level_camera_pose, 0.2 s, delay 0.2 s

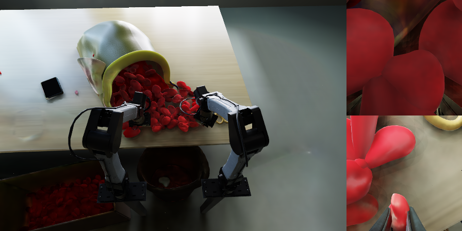R 164 840 503, 9 99 14, 84 0 -54, 16. L -170 880 535, -2 94 33, 100 0 6, 63. Camera 898, 0 83 55, 100 0 0
R541710376509599514584500446016 L458720384498594533600500506063

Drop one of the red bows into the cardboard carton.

R541710376509599514584500446010 L458721383498595533600501504053
